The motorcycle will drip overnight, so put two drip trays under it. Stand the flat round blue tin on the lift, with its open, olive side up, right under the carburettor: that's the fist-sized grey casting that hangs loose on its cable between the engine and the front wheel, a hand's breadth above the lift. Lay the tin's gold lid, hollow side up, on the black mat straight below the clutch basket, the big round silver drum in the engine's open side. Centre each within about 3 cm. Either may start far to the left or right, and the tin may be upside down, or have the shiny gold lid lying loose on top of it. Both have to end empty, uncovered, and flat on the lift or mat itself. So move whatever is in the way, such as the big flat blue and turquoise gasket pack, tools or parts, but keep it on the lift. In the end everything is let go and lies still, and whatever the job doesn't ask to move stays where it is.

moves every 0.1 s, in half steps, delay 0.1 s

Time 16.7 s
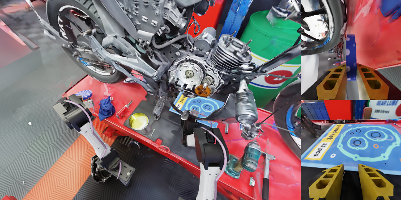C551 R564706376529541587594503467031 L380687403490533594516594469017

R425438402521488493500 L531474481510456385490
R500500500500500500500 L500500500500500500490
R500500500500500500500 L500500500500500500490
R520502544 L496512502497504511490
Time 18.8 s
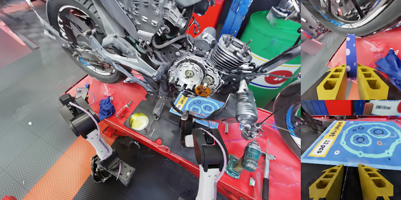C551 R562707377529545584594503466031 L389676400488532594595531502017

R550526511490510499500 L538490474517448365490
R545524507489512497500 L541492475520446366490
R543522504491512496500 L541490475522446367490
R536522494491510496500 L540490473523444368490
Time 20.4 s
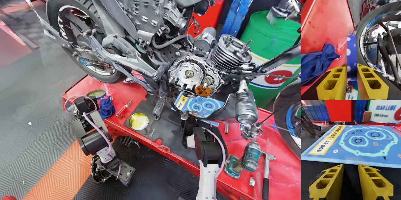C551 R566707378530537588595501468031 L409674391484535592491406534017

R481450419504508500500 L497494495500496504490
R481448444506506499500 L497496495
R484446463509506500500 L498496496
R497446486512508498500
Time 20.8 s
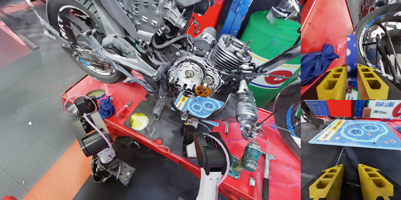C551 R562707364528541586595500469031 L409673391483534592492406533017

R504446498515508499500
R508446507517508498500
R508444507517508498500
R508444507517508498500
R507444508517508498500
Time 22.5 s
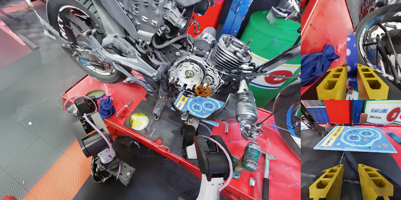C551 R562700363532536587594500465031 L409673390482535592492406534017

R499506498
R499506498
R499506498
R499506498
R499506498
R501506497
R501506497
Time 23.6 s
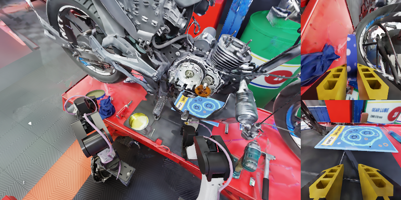C551 R560701361530538588595500467031 L409673390482535592492406534017

R383466416504494495500
R364472444500494496500
R362492462490494494500
R365512487477488496500
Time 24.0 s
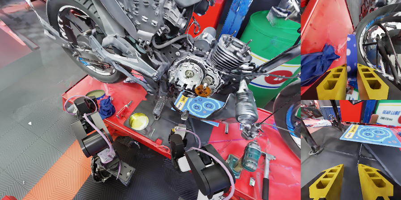C551 R537696349518537591598498481031 L409673390482535592492406534017

R363518509471482498500
R363518525468476499500
R361530526462470498500
R359546523459466495500
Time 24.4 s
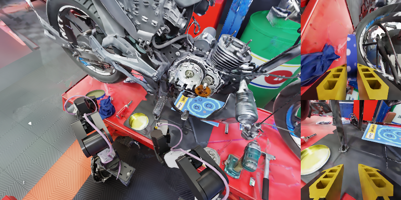C551 R511692354505543590600500495031 L409673390482535592492406534017

R356554516458462494500
R353548508462460493500
R351540502464460492500
R358532496470462491500
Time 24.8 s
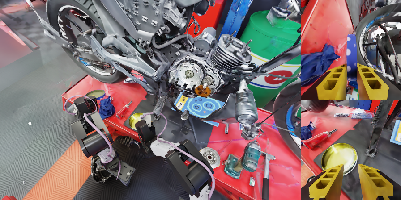C551 R487693360487554583599501515031 L409673390482535592492406534017

R368528493476464490500
R408526491484476491500
R445524496491486491500
R482528496492494490500
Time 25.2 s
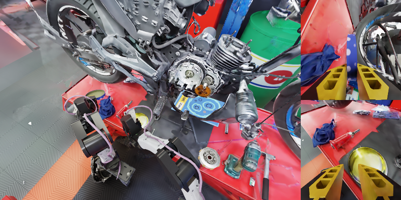C551 R467691362474559577595503530031 L409673390482535592492406534017

R496526497493498492500
R499524498493498492500
R499524498494498494500
R497522499497498495500
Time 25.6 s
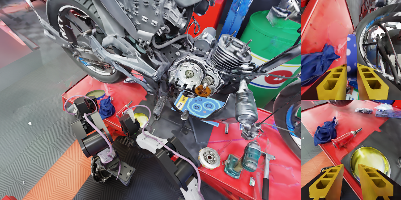C551 R465692361473560575595502532031 L409673390482535592492406534017

R499522498497498495500
R499520498497500495500
R499512498
hold
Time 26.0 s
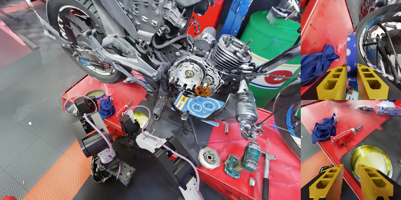C551 R465695361474562574595501532031 L409673390482535592492406534017

hold
R498496501
hold
hold
hold
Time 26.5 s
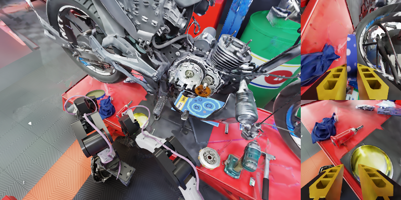C551 R464695361474562574595501533031 L409673390482535592492406534017

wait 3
R493524524
R483546548501500502500
R482562554
R488566545
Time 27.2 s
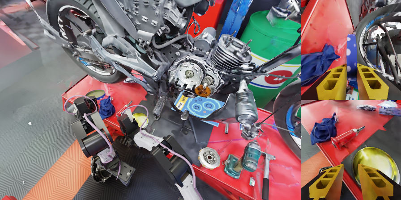C551 R461698365474562574594500533031 L409673390482535592492406534017

R499544528
R502518520503500505500
R502506512504498507500
R503512510
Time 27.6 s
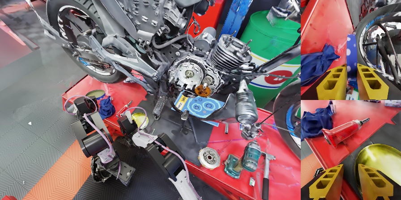C551 R460707367475563574594499533031 L409673390482535592492406534017

R506518506
R507524505
R508522502496498502495
R510518501496500502495
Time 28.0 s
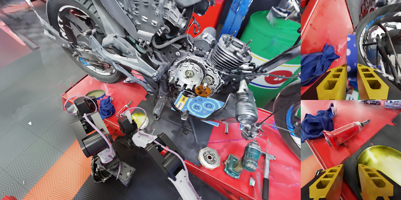C551 R460707368474561575594500533030 L409673390482535592492406534017

R512518500496500500492
R512518500496500500492
R512518500496500500492
R511518499496498500492
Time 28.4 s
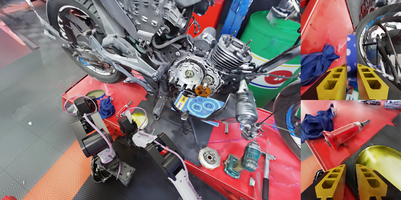C551 R460707368474561575594500533020 L409673390482535592492406534017

R508518498496498500492
R506518494496498500493
R502518492496498497495
R502518492496500497495
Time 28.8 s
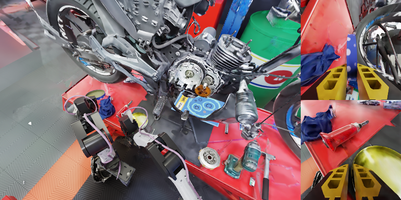C551 R461707370473560575595501533008 L409673390482535592492406534017

R501518490495500496495
R501518490495500496495
R505492488493500495500
R508466486492500493500
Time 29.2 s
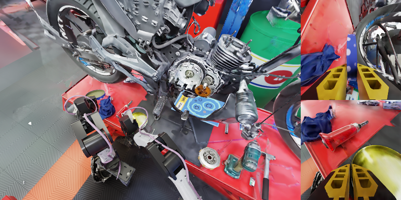C551 R461707370473560576595501533004 L409673390482535592492406534017

R508452489493500495506
R503438494496500497500
R501440497
R496442502
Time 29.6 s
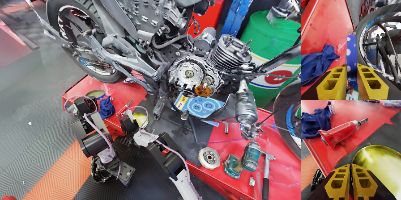C551 R462707368475563573594500533004 L409673390482535592492406534017

R495442503
R494442506505500504500
R494442506505500504500
R494442506505500504500
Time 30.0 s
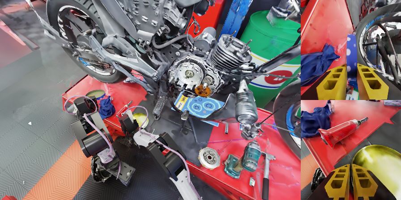C551 R462707368475565572594499533004 L409673390482535592492406534017

R492444507506500506500
R491446512509500509500
R488448516512502509500
R487452518513502511500
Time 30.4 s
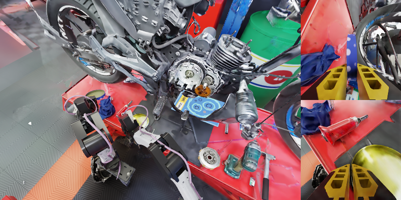C551 R463705366476567570594498534004 L409673390482535592492406534017

R489462517512502509500
R493476513508502507500
R496488509506502503500
R498496505
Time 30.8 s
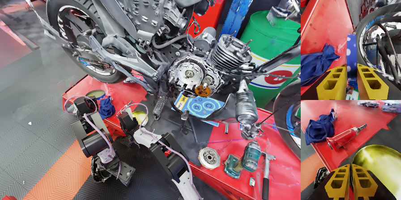C551 R462700368474564572594500534004 L409673390482535592492406534017

hold
hold
R503504501
R503504501
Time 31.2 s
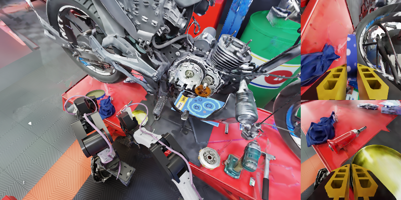C551 R461699369473562574594501534004 L409673390482535592492406534017

R503504501
R502504499
R502506499
R502506499
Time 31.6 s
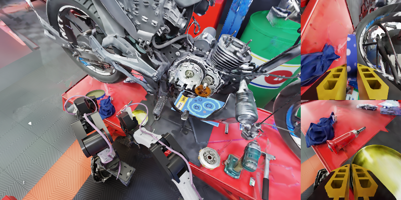C551 R461699369474562574594500533004 L409673390482535592492406534017

R501506497
R535490469502518499500
R572476440505536497500
R612466418510548497500
R625450413517552498500
R637456443522542499500
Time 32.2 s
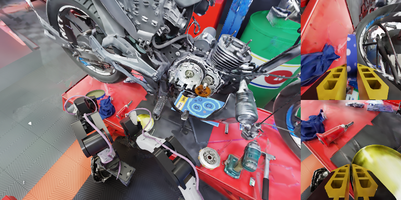C551 R473697360487562578598497518004 L409673390482535592492406534017

R652474469525532495500
R655498504519518494500
R660514529516508491500
R646526554504498495500
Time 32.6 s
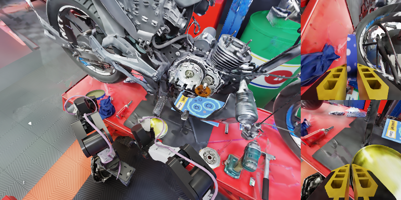C551 R495693354501554584600495502004 L409673390482535592492406534017

R622534563495486503500
R589540570485480510500
R568556570477478517500
R534572554479480512500
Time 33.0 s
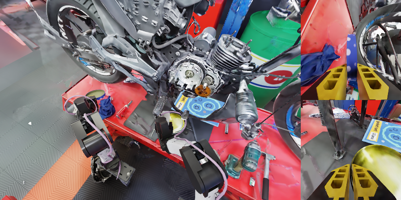C551 R520694366504553584600498497004 L409673390482535592492406534017

R512586534481482506500
R493586499484486500500
R481572483486488496500
R484546484491492496500
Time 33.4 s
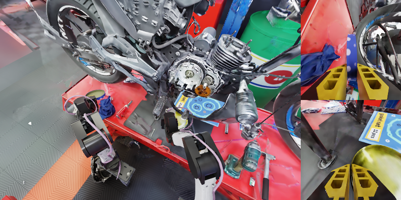C551 R526702373500559581600502498004 L409673390482535592492406534017

R485534485494492497500
R488534486494492497527
R491534487494492497527
R491536484493492495517
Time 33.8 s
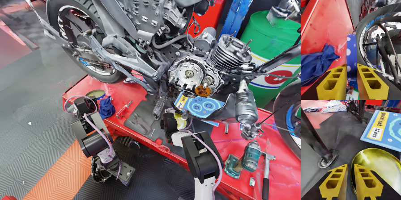C551 R525702373499558581600503499021 L409673390482535592492406534017

R493538483491494496500
R492538482491494496500
R495534482492494498500
R498522488493496499500
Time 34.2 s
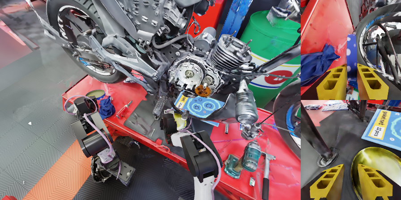C551 R525705372499559581600501501030 L409673390482535592492406534017

R498508496
hold
hold
R502462495514502501500 L547514474487508501490
R503426489529504502500 L595526445471516502490
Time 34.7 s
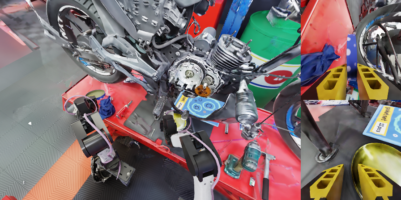C551 R524707371498560580600501502030 L409673390482535592492406534017

R507426442525506500500 L639532417459526509490
R510428403520508498500 L654538402452530513490
R524440370504512495500 L649548397450532514490
R539456355489516492500 L640558393448530513490
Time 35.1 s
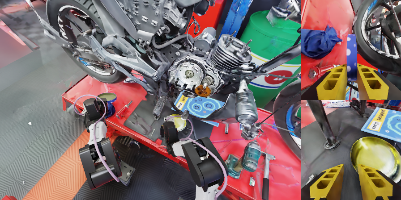C551 R525703358498558582600499504030 L432669381494541591504409542017

R562460352477520495500 L629560399452528513490
R580468346467520498500 L621556404457526512490
R595468357466518505505 L609546417464524509490
R599472365466512509505 L597532428472520504490
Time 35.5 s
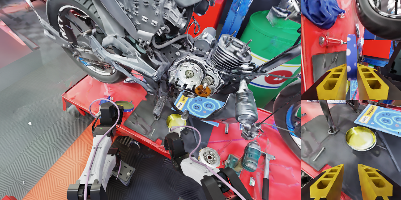C551 R529696338500563578600498501030 L455670369509551585520415549017

R609476369467512514505 L592522438479518500490
R602478366467508516500 L593506444488518495490
R601484355467514514500 L604498448495520487490
R597490348464518513500 L611494448498522480490
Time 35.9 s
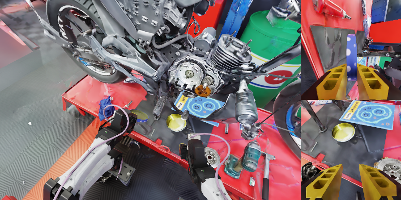C551 R547685321503568573599506491036 L476675357527560575532420552017

R592500340463532511500 L626494447501526472490
R588500337464542509500 L638496447502530467490
R577496341469552506500 L648502446505530463490
R572498344472560504500 L654498445506528460490
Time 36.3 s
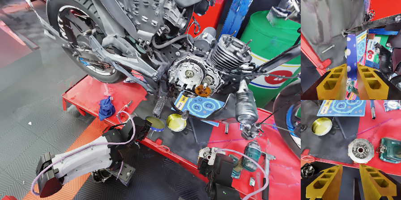C551 R568680298517576563593508465036 L500676343553556563535417544017

R560502360476560502500 L658492454509522463490
R552502375480560502500 L659482465511518466490
R538496415487540498500 L657480478512510473490
R530488447494526494500 L658472484513506477490
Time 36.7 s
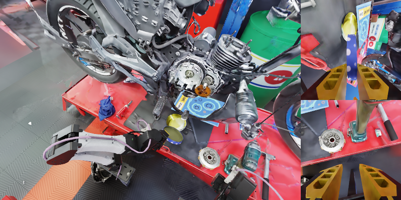C551 R580681279535582546576504435036 L521682333567553551538415537017

R514484476500508491500 L671456491515500478490
R505482493502500492500 L676460492516496484490
R501482497503498494500 L670474498516492496490
R501484497 L661488503516488507490
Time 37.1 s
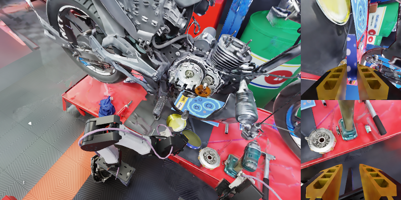C551 R584682272540583539569501427036 L550684328572549550539413530017

R501484497 L652494510513488511490
R501484497 L641506511513488516490
R499486498 L629522511509496516490
R499490498 L624532509508502514490
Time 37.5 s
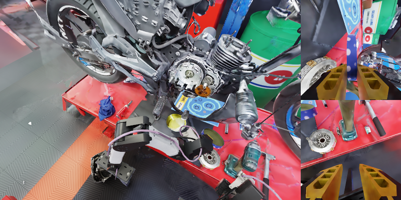C551 R584681272541582540569500428036 L575680327571545554536411527017

R499496498 L617540509506510511490
L613542506505518509490
L605544504504526503490
L601544509503532501490
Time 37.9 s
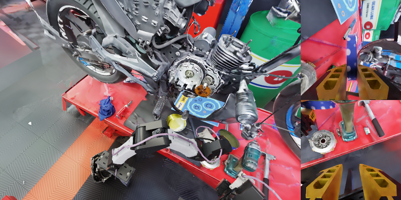C551 R584680272542582540569500427036 L599682327574544551537410524017

L587546514503534496490
L583542514504536491490
L572540511503538489490
L568538508504540486490
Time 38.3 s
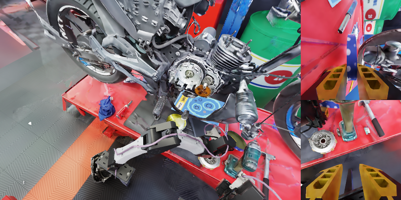C551 R584680272542582540569500427036 L611689329581543540539410519017

L556534510504530491490
L545530516505522493490
L529518511504514495490
L520510507505508497490
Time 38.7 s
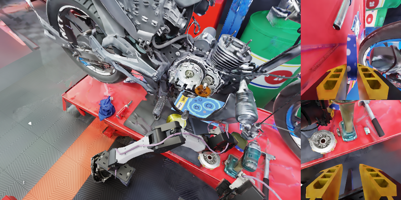C551 R584680272542582540569500427036 L618695331587540529538408515017

L514506504505506497490
L512506505505504497490
L510508506
L510510506
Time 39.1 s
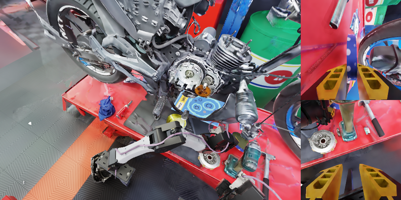C551 R584680272542582540569500427036 L619694331588539527537408513017

L508512507
L504510507
L501504506
L500498504
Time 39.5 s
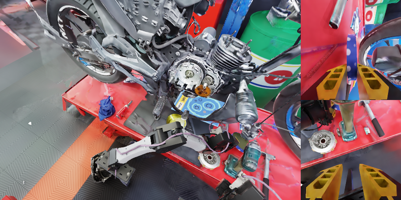C551 R584680272542582540569500427036 L620696331588539527537408511017

L501494502
L502496499
hold
hold
